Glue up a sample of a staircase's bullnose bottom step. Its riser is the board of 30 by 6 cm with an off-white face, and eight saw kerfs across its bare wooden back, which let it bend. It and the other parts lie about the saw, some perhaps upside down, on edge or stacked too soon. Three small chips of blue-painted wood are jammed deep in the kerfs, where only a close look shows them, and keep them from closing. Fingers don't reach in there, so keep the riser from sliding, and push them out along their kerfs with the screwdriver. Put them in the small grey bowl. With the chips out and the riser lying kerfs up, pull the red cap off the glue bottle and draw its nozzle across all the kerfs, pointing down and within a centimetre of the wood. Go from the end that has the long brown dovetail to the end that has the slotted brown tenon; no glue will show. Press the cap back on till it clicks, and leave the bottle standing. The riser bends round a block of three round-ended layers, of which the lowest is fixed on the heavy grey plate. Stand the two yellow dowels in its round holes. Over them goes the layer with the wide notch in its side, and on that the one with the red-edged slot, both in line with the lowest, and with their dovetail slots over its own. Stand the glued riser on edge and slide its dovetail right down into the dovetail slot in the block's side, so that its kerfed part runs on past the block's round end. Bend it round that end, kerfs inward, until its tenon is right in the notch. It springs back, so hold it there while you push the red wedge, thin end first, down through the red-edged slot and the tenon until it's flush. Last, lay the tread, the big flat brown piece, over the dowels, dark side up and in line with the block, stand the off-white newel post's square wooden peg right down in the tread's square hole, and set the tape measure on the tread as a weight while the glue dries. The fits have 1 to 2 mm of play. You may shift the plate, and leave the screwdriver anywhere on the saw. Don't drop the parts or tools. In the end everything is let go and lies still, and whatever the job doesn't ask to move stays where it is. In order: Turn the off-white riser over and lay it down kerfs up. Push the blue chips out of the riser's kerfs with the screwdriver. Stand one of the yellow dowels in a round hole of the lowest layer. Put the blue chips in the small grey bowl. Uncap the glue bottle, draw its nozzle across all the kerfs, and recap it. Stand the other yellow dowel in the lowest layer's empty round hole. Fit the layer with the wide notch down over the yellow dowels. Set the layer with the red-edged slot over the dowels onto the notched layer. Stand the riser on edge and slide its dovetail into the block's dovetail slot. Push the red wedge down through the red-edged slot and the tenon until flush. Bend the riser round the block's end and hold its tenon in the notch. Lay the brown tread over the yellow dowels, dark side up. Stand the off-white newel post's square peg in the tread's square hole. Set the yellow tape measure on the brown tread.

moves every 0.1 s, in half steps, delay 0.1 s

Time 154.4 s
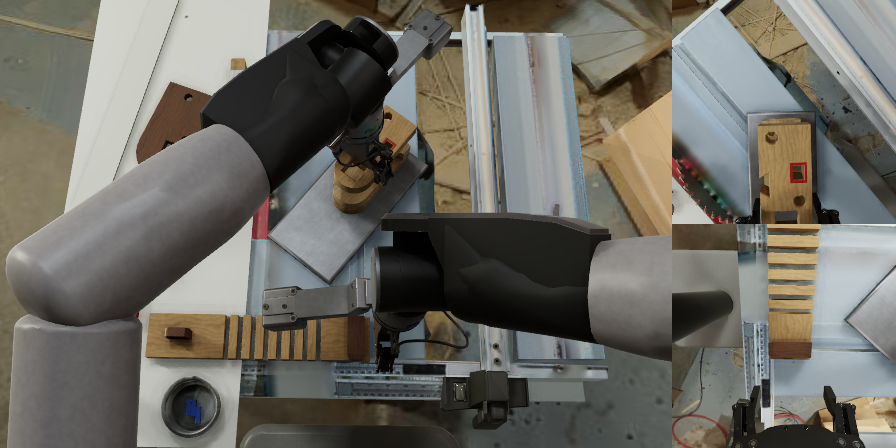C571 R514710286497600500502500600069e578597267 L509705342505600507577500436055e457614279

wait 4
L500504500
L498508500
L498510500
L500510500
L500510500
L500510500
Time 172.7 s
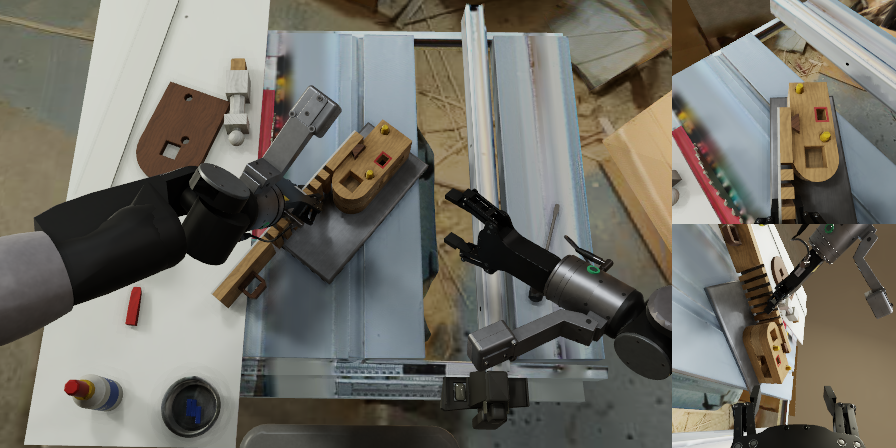C571 R535691318431537563491410543069e632632224 L491716336534585540577500436017e413620268

L502512500
L500508500
L500508498
L500508498
L500508498
L500508498
L500508498
L500508498
L500508498
L500508498
L500508498
L500508498
L500508498
L500508498498498502490
L498510498
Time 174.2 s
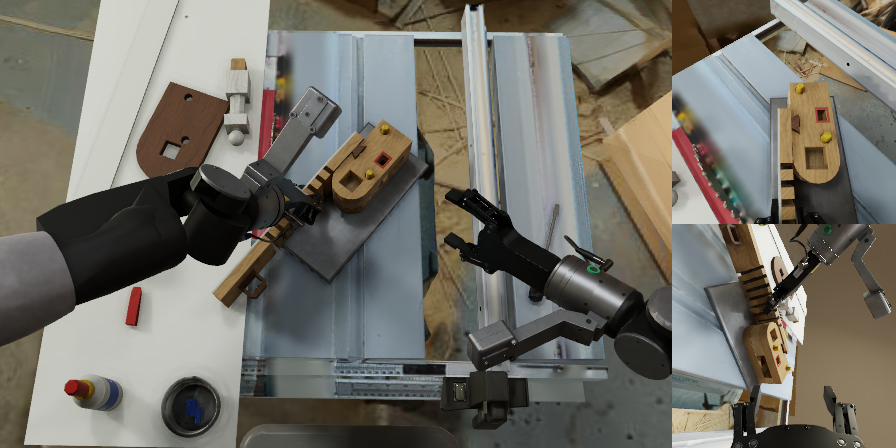C571 R535691318431537563491410543069e632632224 L491717337533585541577500437017e413620268

L500512496496500504490
L498512494494500504490
L498510494
L498510494
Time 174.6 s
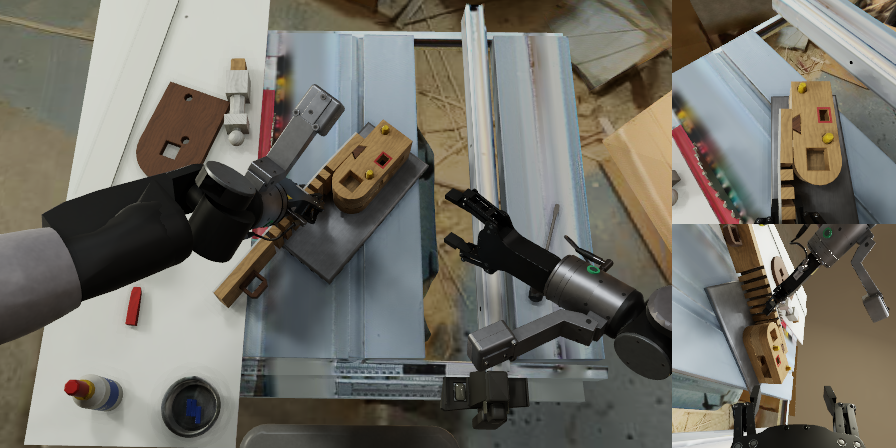C571 R535691318431537563491410543069e632632224 L491717337532586540578500437017e414620269

L498508494
L498508494
L498508494
L498508494
L498510494
L498508494
L498508494
L498508494
L498508494
L498508494
L498508494
L498508494498500502518
L498508494498500502518
L498508494498500502515
L500506496
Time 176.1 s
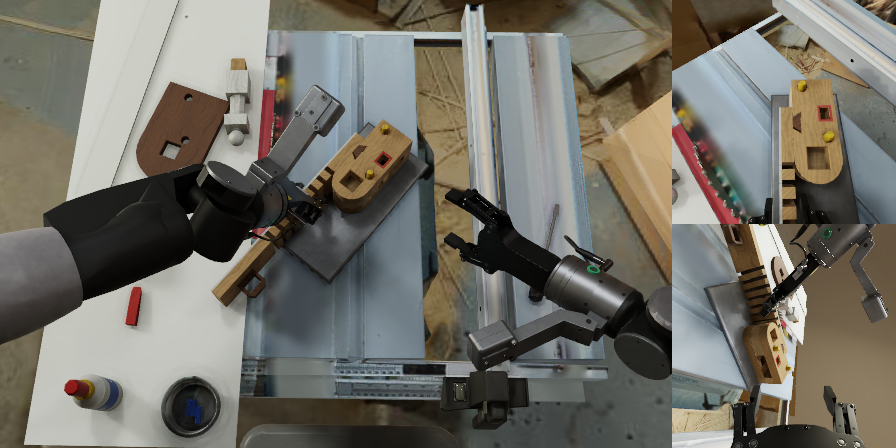C571 R535691318431537563491410543069e632632224 L491718337531586539578500437032e414620269

L500506496
L498504496
L498504498
L498504498
L498504498
L489474488
L483446481
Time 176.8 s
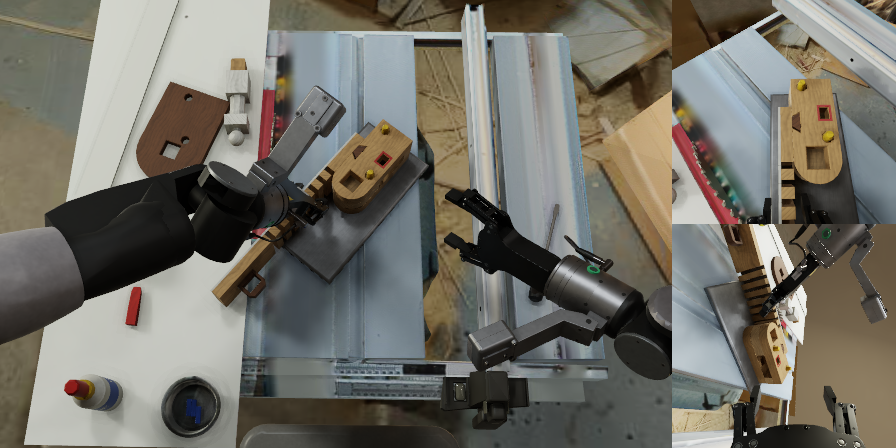C571 R535691318431537563491410543069e632632224 L491717336531587539578500437033e414620268

L475430481502510500500
L471434479502522502500
L465462482502528506500
L465486486504534508500
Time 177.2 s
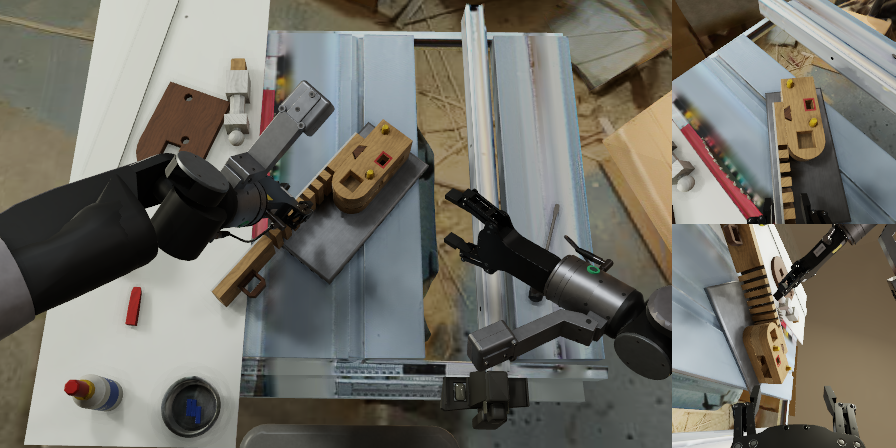C571 R535691318431537563491410543069e632632224 L486706331534587535570502429033e407614262

L463500482502536508500
L463500482502534508500e473506475
L463496488504534508500e475510477
L467498485502534506500
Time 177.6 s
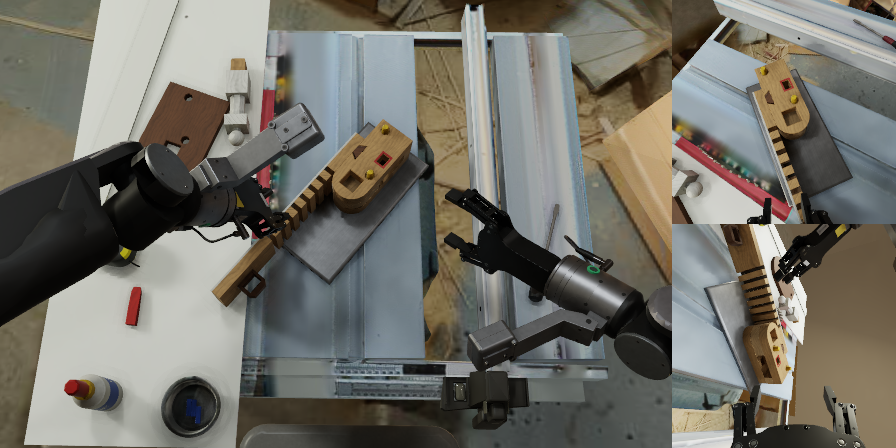C571 R535691318431537563491410543069e632632224 L479705328537589528548508412033e402613257

L467498485502534506500
L463498488502536508500
L463498488502536508500e483510485
L463498488504534508500e479518485
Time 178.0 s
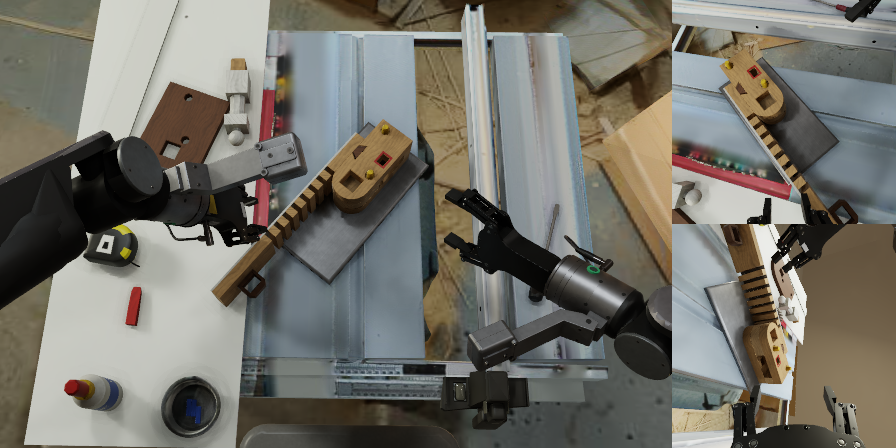C571 R535691318431537563491410543069e632632224 L473705324539590519521511403033e400612254

L469500487504534506500
L469500485502536506500
L465498488502536508500
L463498488504534508500e485518489
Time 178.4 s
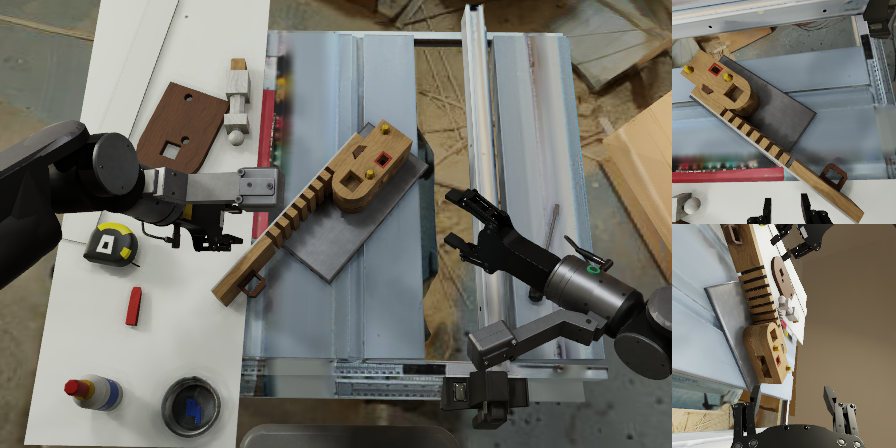C571 R535691318431537563491410543069e632632224 L466706320538592510493514401033e397614252

L465498488504534508500e483524489
L469500485502534506500
L469500485502536506500
L467500485502536508500
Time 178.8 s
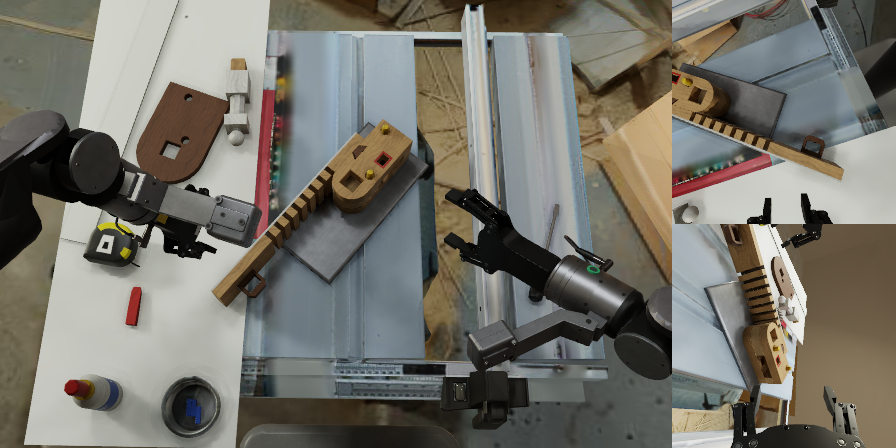C571 R535691318431537563491410543069e632632224 L459705317534594503466515407033e395616250

L465498488502536508500
L465498488502536508500e496508496
L465500488504536508500e494508494
L469500485504536506500
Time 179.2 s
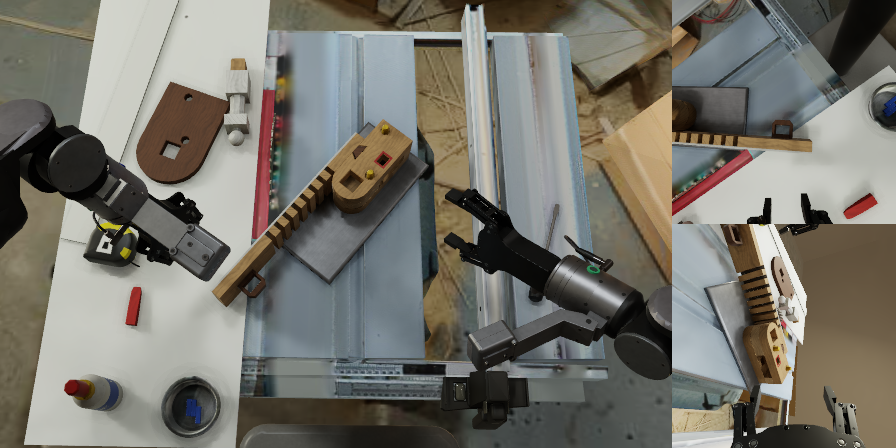C571 R535691318431537563491410543069e632632224 L452705314528596496441514421033e395616250

L467502483502536508500
L465500486502534508500
L467504485502536508500
L467508485504536508500
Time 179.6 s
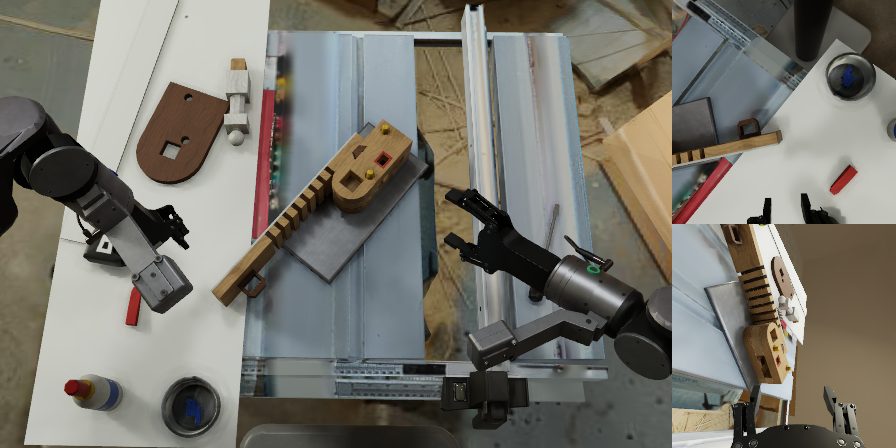C571 R535691318431537563491410543069e632632224 L446706310521597491421512440033e395616249

L467514485502536508500
L467518483502536506500
L467524483502536508500
L469526481502536508500
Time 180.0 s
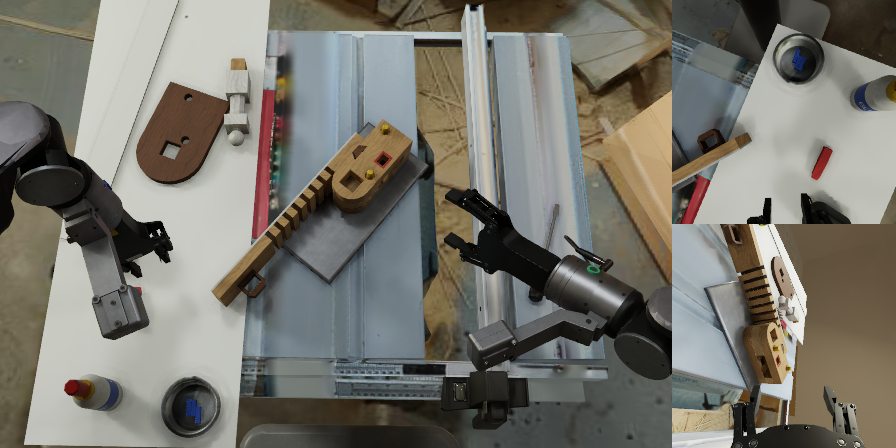C571 R535691318431537563491410543069e632632224 L438709308512599490407508464033e394617249

L475524481500534506500
L479520483500528504500
L483516487500522504500
L492508492500512502500
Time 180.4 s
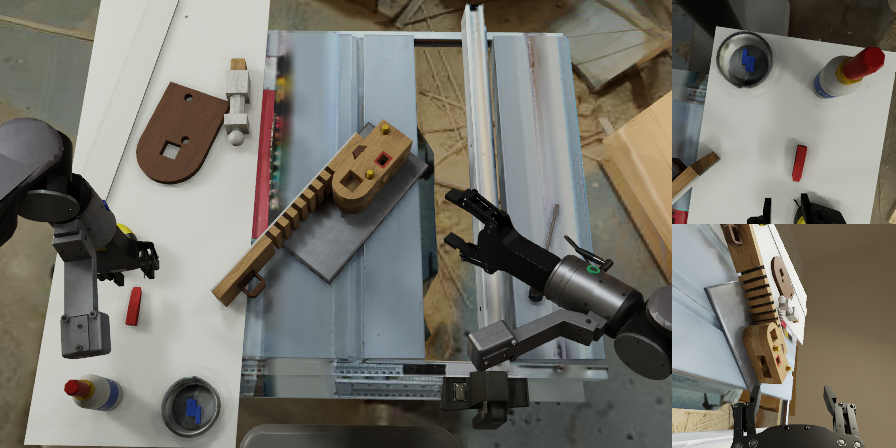C571 R535691318431537563491410543069e632632224 L433713305505599489401503487033e393619248

L494506494500510500500
L492508494500512502500
L492510492500512502500
L494508492500512502500
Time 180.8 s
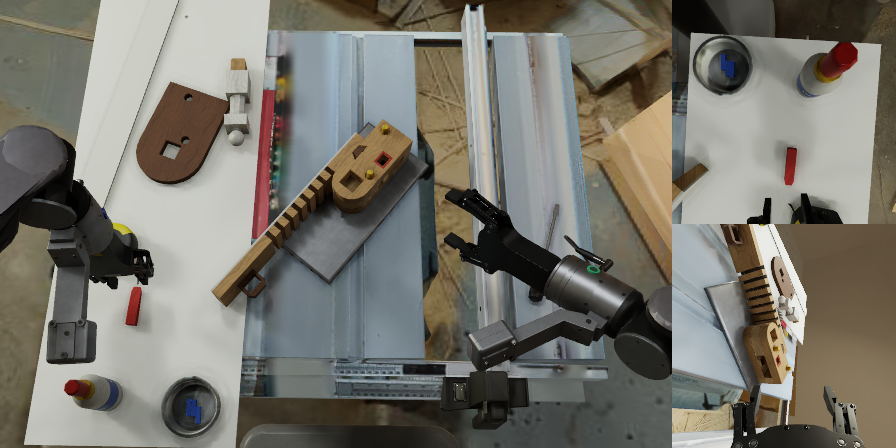C571 R535691318431537563491410543069e632632224 L430715304502599489400501495033e393620248

L492508492500512502500
L492508492502512500500
L496506494500506500500
L502504494
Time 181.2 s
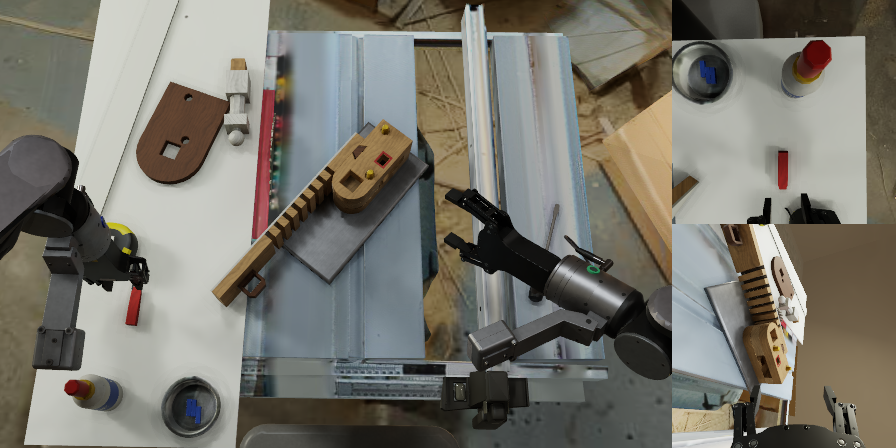C571 R535691318431537563491410543069e632632224 L428716303500599490400500503033e392621247

hold
hold
hold
L502520496500502500500
L502534494500504500500
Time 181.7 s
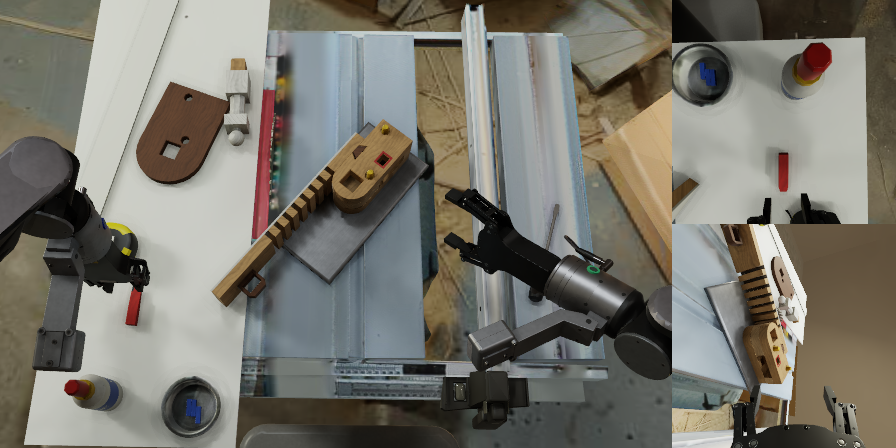C571 R535691318431537563491410543069e632632224 L429717303500599490400500504033e392622247

L504534492
L504528494500502498500
L502516496
L500512496
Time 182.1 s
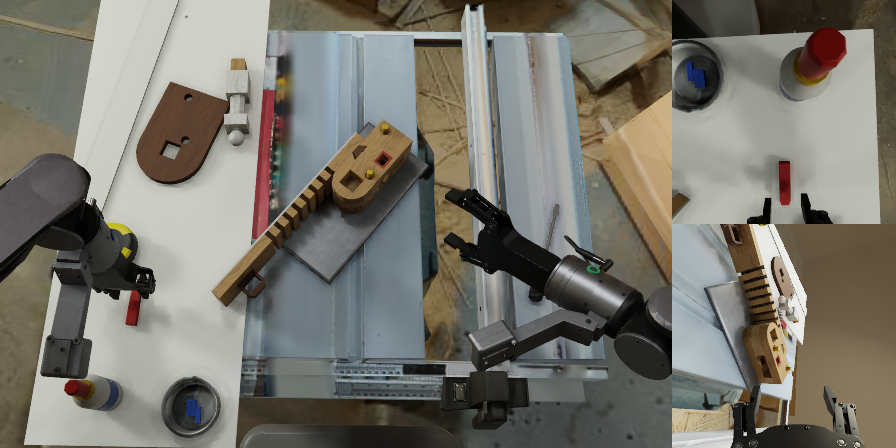C571 R535691318431537563491410543069e632632224 L429723301500599490400500506033e392624248

L502512500
L502514500
L500514500
L500514500
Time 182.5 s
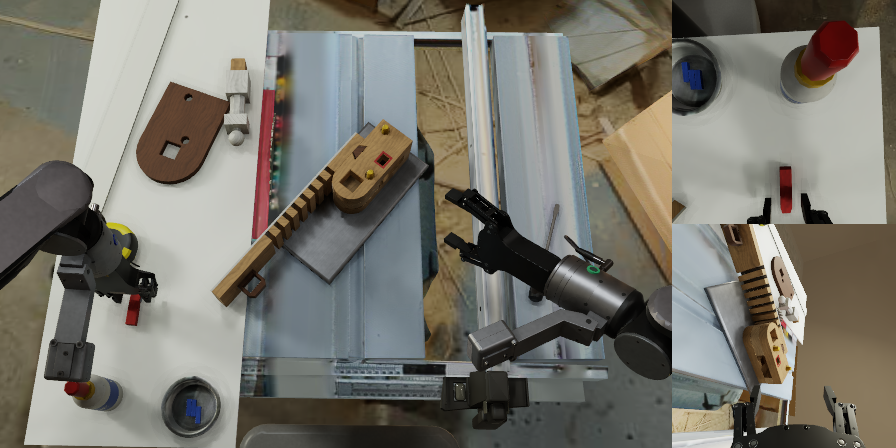C571 R535691318431537563491410543069e632632224 L429726301500599490400501506033e392625248

L500514500e506496508
L500508500e506494508
L496500502
hold
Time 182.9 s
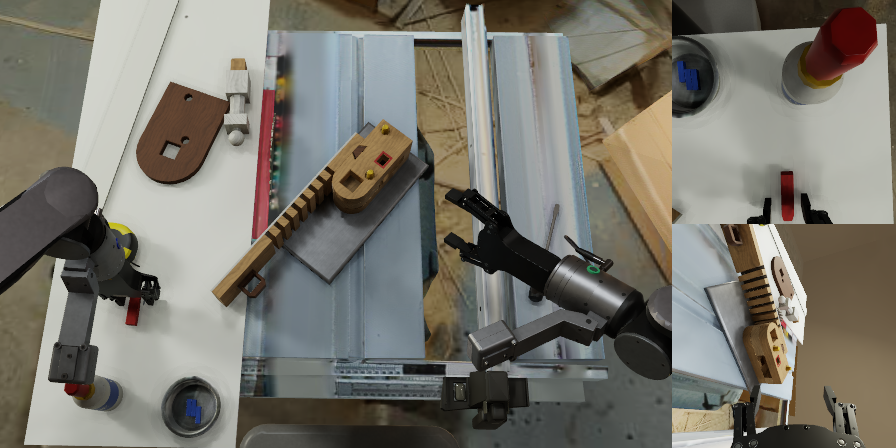C571 R535691318431537563491410543069e632632224 L429728300500599489400501506033e392625249

hold
hold
hold
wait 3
R500500500500500500462 L500500500500502500467
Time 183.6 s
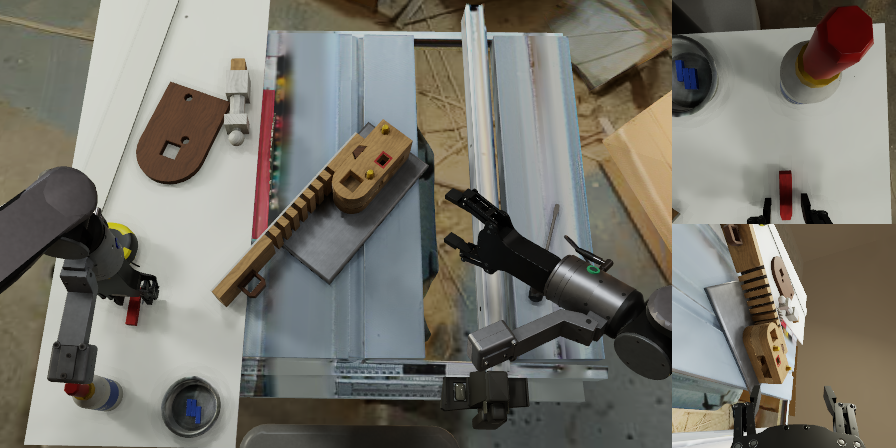C571 R535691318431537563491410543069e632632224 L429728301500599490400501506033e392625249

R500500500500500500462 L500500500500502500467
R500500500500500500474 L502500500500500500479
R500500500500500500492 L502500500500500500488
L502500500500500500488
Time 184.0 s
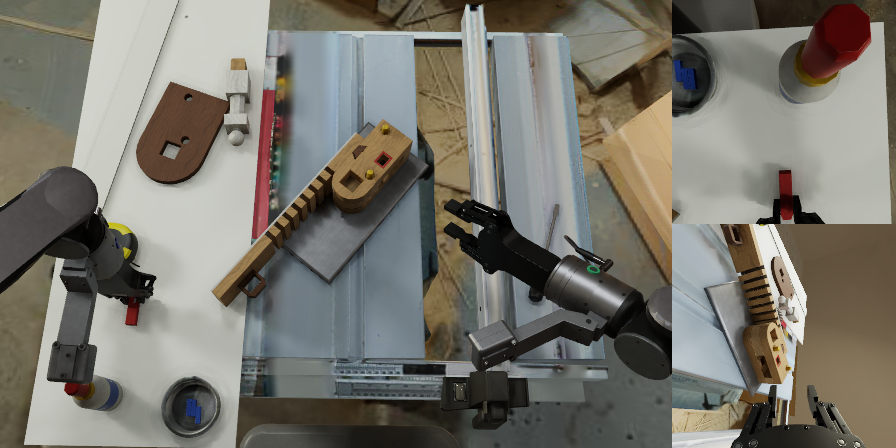C571 R535691318431537563491410543032e632632224 L429728301500599490400501507013e393625249

L500500500498500500488
hold
hold
hold
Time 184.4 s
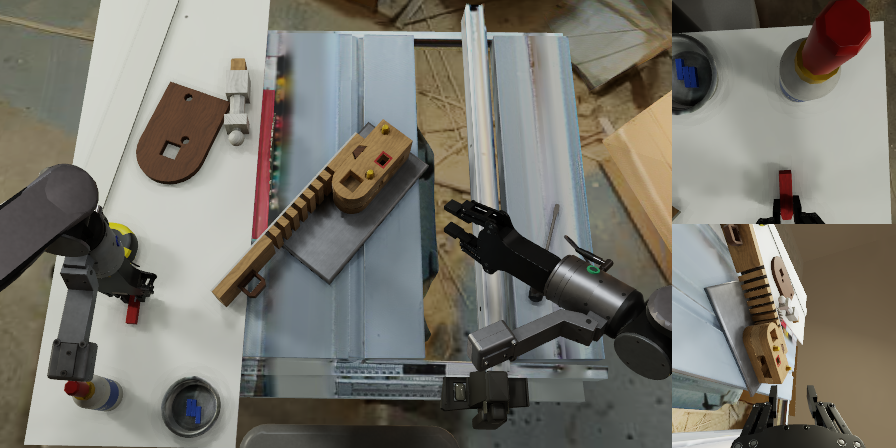C571 R535691318431537563491410543032e632632225 L429728301500599490400501507013e393625249

hold
R482500499488502511500 L502472498
R464500496477502519500 L506442500500498500490
R472500495485500513500 L506452506
R470500495485502513500 L527466513496486494490
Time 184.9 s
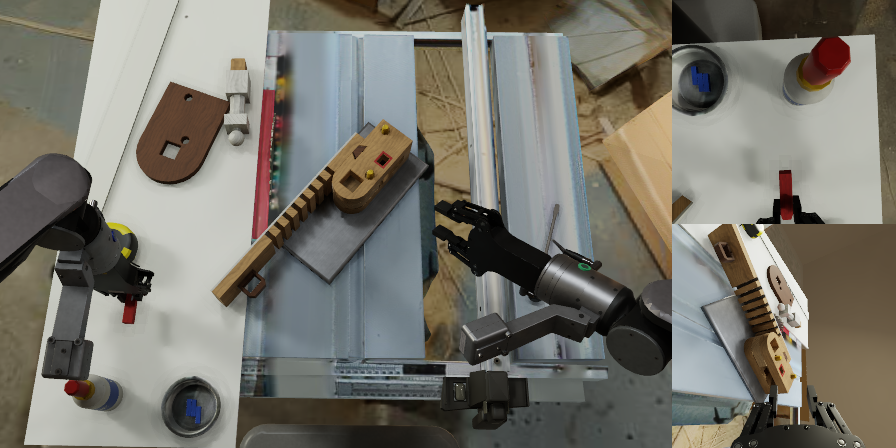C571 R532691318429537560499414551032e631632227 L430721301500599489400500506013e393622249

R460500496475504521500 L549468514489472488490
R450498492473502523500 L555466528491468488490
R454500494473502523500 L555472526489468488490
R452500492473502523500 L555476524488468491490
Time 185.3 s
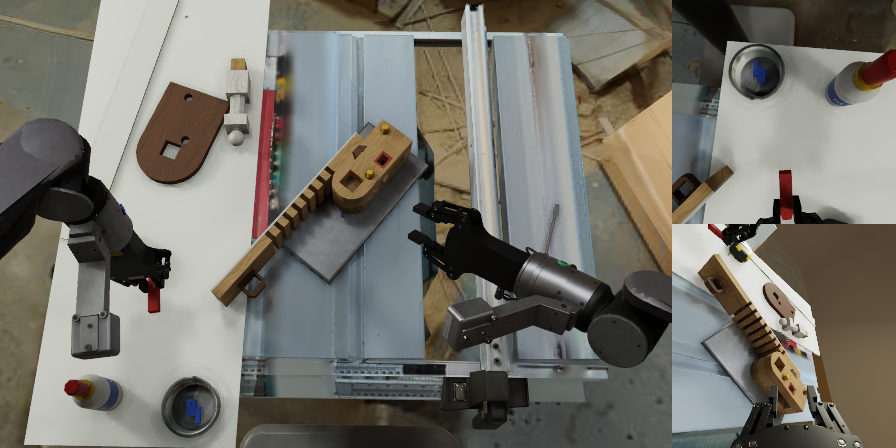C571 R524691316425536556513426566032e629632233 L440715303512598482401509486013e397618253

R454502494473504523500 L557476523488468491490e521498525
R452500492473504523500e487520529 L557476523489468488490e517504519
R452502492473504523500e485522527 L561478521489466486490
R452504492473504523500 L559478519487466489490
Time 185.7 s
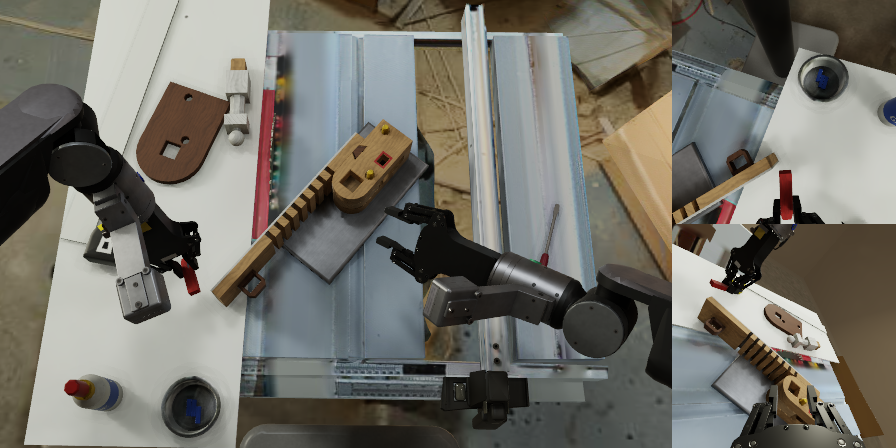C571 R514690315421534551527444578032e626634239 L453710307525594478409515461013e401617258

R452502492473502523500 L559478519487468489490
R452500492473502523500 L559478521487468489490
R452500492471504523500 L561476521487466487490
R452500492471504525500 L561478519487468487490
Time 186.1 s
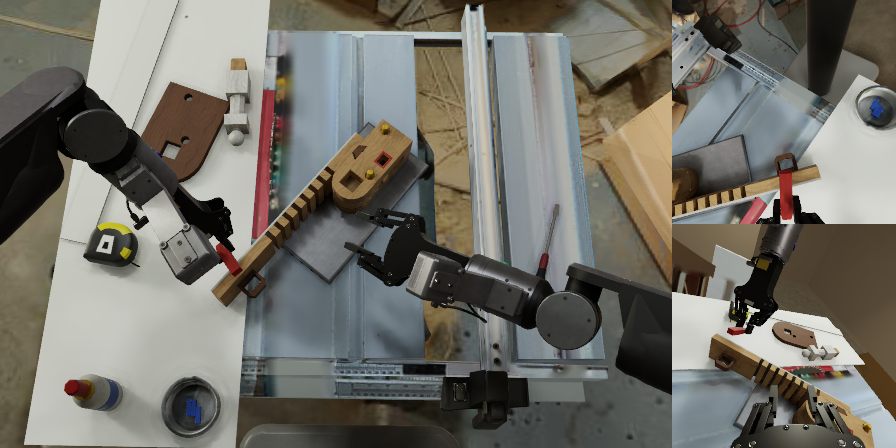C571 R505690314417530547537467587032e623638245 L466705312540589477424518438013e405616261

R452500492473504525500 L559478519487468489490
R472504495485502513500 L555480518489470488490
R490502498e496514502 L547482516492476490490
Re502510496 L538486510492480492490
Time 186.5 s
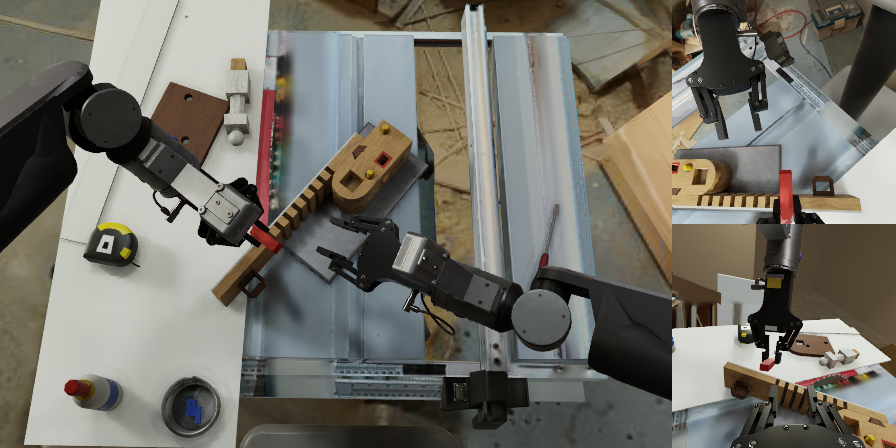C571 R497691312414526544542485590032e620641249 L477700316552583480442518421013e406617262

L524492505496490494490
L518494503496492496490
L522494503496490496490
L522492505496490496490
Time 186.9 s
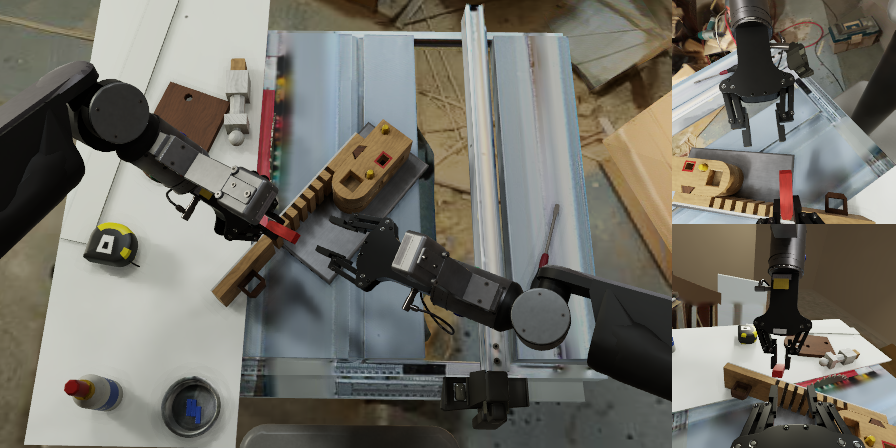C571 R497690312414526545542486590032e620642249 L482698317557580482450517415013e407617263

L518494503496492496490
L514496503498492496490
L514496503498494496490
L514494501498494498490
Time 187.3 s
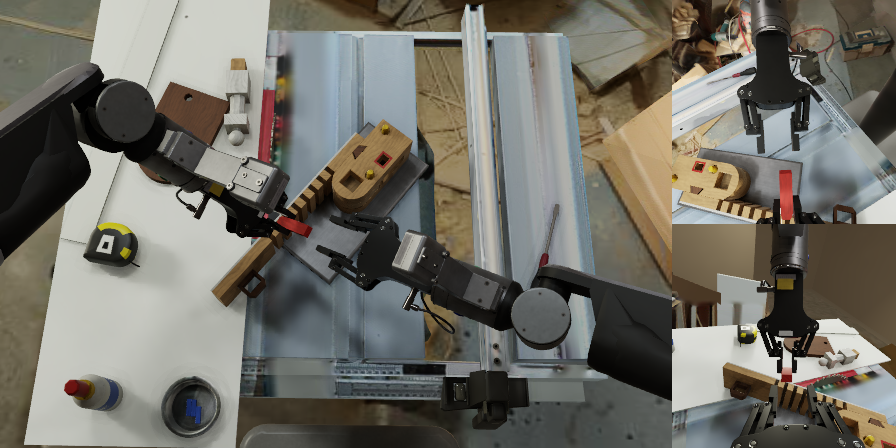C571 R497690312414526545542485589032e620642248 L485697318560578484456516412013e407617263

L512496503498492498490
L510494502
L504496500
hold
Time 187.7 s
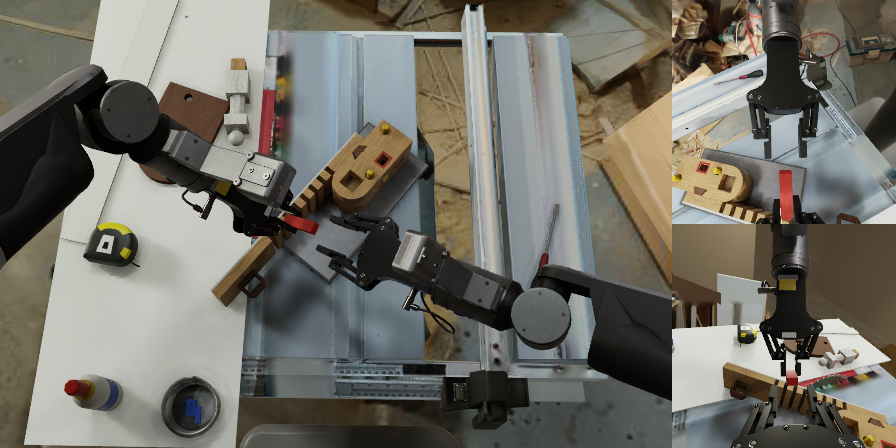C571 R497690312414526545542485589032e620642249 L487696319562577485459515410013e407617263

hold
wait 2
R488504507
R478508511
R476508509
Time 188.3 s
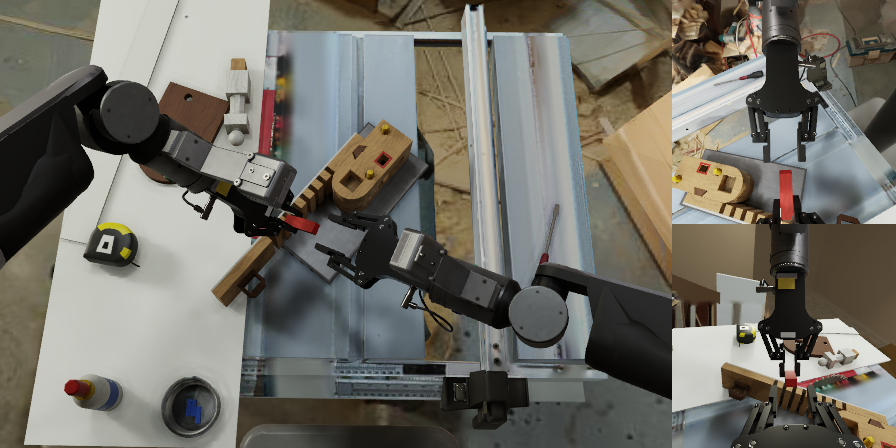C571 R496691313414526545542485589032e619642250 L488696318562577485459516410013e407617263

R480506507
R488502505
R490502504
R488504507
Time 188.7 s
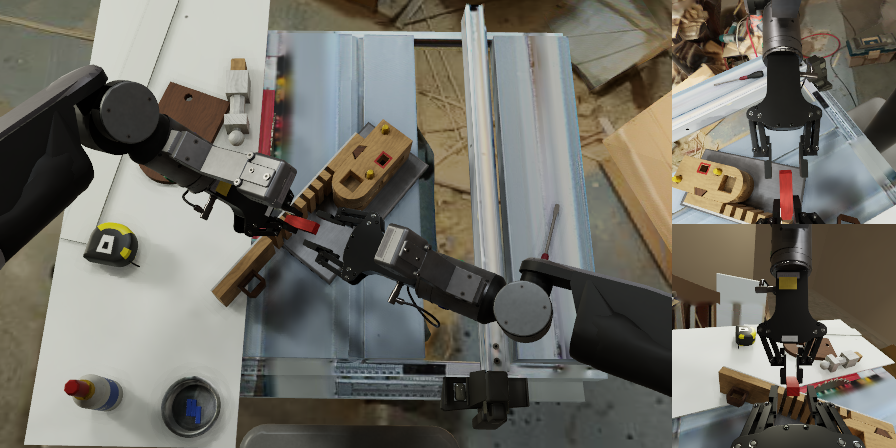C571 R493692315414526545542485589032e616643253 L488696318562577485459516410013e407617263

R486504507
R486502505
R488502505500500498500
R492502502
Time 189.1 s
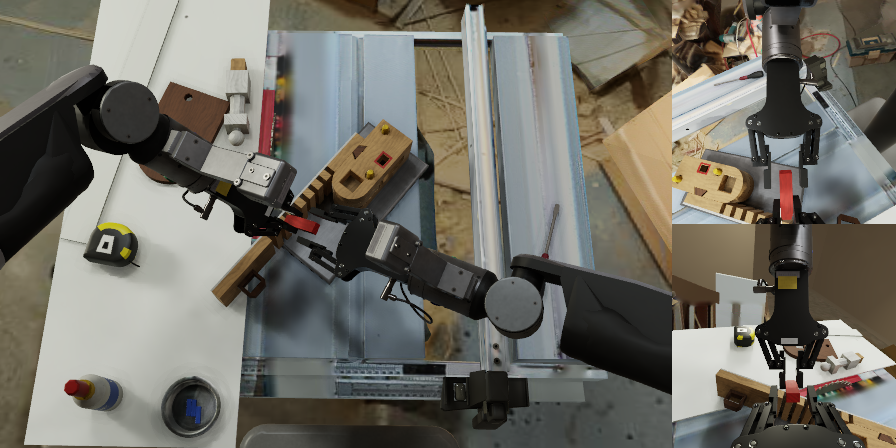C571 R491693316414526545542485589032e615644254 L488696318562577485459516410013e407617263

R496498502
hold
hold
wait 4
R500500500500500500468
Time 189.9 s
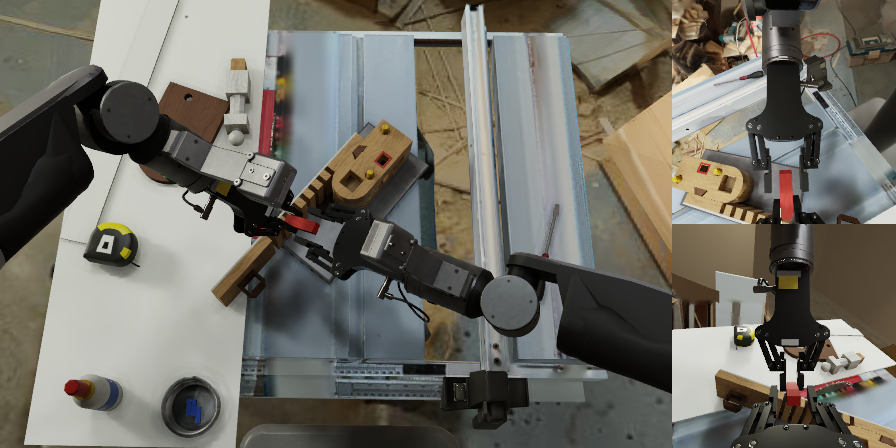C571 R490693316414526545542485589032e614644255 L488696318562577486459516410013e407617263

R500500500500500500468
R500500500500500500481
R500500498500500500487
R500500498500500500487
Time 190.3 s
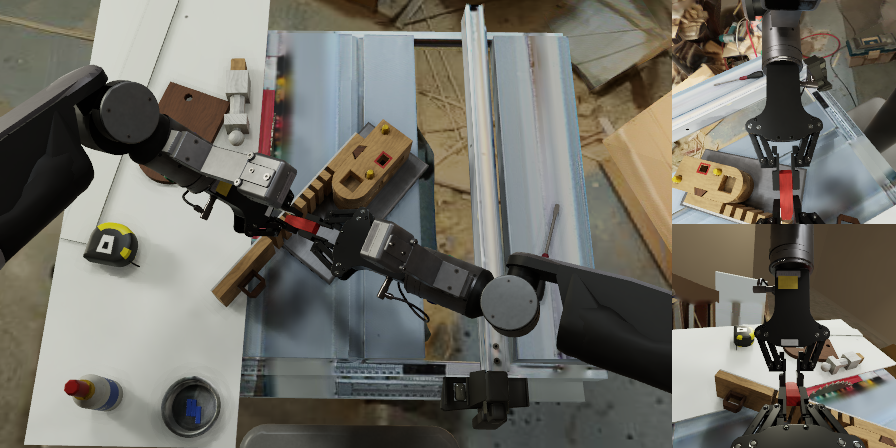C571 R490693316415526545542485589013e614644255 L488696318562577485459516410013e407617263

R500500500500500500487
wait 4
L500500502500500500514
L500500500500500500510
L500500500500500500507
hold
hold
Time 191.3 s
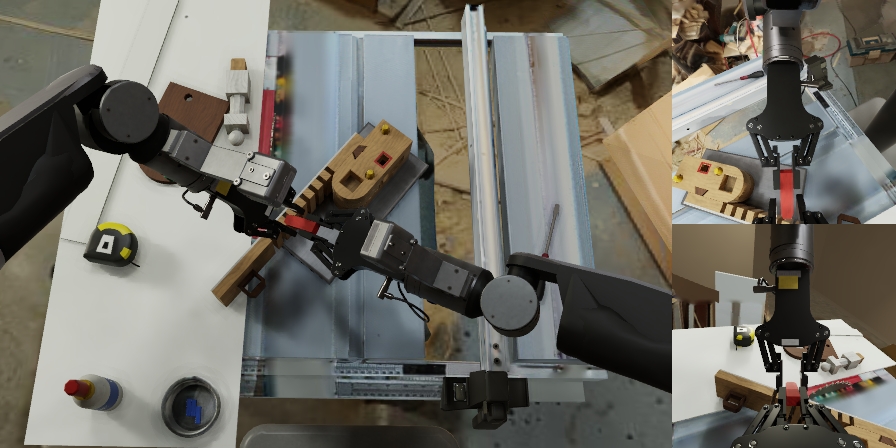C571 R490693316415526545542485589013e614644255 L488696319562577486459516410022e406617262

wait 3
L472490499502500504500
L444478501504500506500
R508502510494502492490 L434498497508498510500
R519502521487506485490 L437524489511500514500
R519494527489508484490 L443536481511500516500
